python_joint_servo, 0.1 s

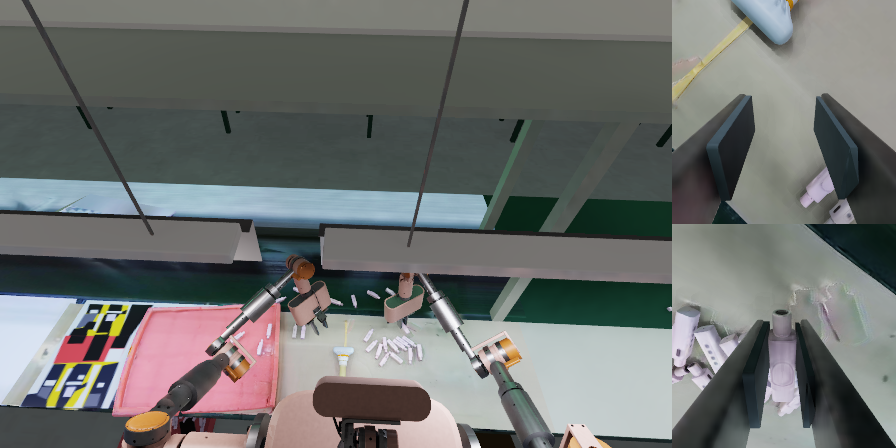R joints 155 -92 -128 -49 33 112 -2, 527 -173 57, -8 -7 -99, 52 -85 2, 13. L joints -132 -93 133 -70 -51 103 86, 488 119 69, -29 -30 -91, -72 70 0, 33. Camera -122 42 1242, 69 3 -72, 5 -100 1
right.servo_j([2.702, -1.597, -2.228, -0.862, 0.583, 1.956, -0.030])
right.gripper.move(0.013)
left.servo_j([-2.304, -1.620, 2.319, -1.223, -0.895, 1.801, 1.500])
left.gripper.move(0.033)

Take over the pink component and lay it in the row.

right.servo_j([2.682, -1.651, -2.160, -0.873, 0.537, 1.983, 0.279])
right.gripper.move(0.000)
left.servo_j([-2.216, -1.596, 2.272, -1.372, -0.895, 1.748, 1.254])
